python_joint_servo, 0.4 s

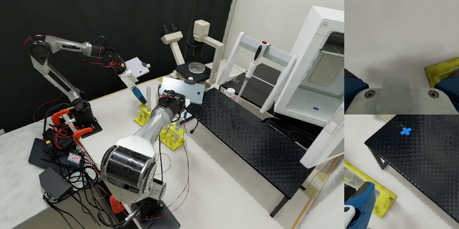R joints 28 59 -46 1 37 132, 273 -104 166, 53 43 -73, 62 -79 -2, 17. L joints -15 68 -42 4 40 131, 286 209 70, 51 -18 -84, -21 -98 8, 142. Camera -196 -567 761, 51 54 -67, 77 -63 7
right.servo_j([0.496, 1.023, -0.804, 0.020, 0.651, 2.304])
right.gripper.move(0.017)
left.servo_j([-0.265, 1.182, -0.727, 0.065, 0.705, 2.290])
left.gripper.move(0.142)

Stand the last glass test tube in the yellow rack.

right.servo_j([0.493, 1.017, -0.775, 0.019, 0.619, 2.295])
right.gripper.move(0.000)
left.servo_j([-0.264, 1.181, -0.712, 0.066, 0.715, 2.306])
